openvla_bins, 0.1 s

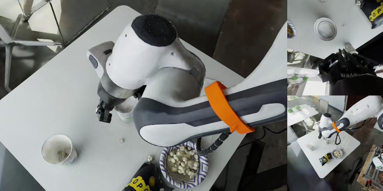R -116 38 634, -38 42 83, -7 88 -47, 14. Camera 765, 1 -45 -89

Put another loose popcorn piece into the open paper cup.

112 143 124 128 126 129 0
